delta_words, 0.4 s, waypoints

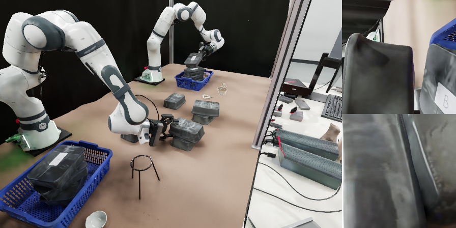R 25 568 803, 84 36 40, -31 93 -17, 88. L 240 392 1643, -71 29 -64, 19 96 22, 48. Camera 630, 0 51 86, 100 0 0

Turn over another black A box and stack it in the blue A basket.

R right 6 up 5 away 1 tipaway 1 L right 7 down 12 away 1 tipnear 1 cw 1 tipright 2 close 40
